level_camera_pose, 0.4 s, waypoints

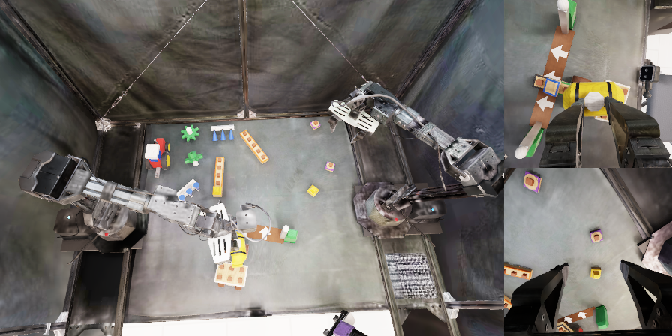R 301 837 505, -1 100 0, 81 1 -59, 64. L -49 840 153, 42 90 -10, 15 -17 -97, 24. Camera 1033, 0 91 42, 100 0 0
R575709376499600500581501441064 L488710288542590490515483403024

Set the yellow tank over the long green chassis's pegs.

R575709376499600500580501441065 L484713281550586492484499401000
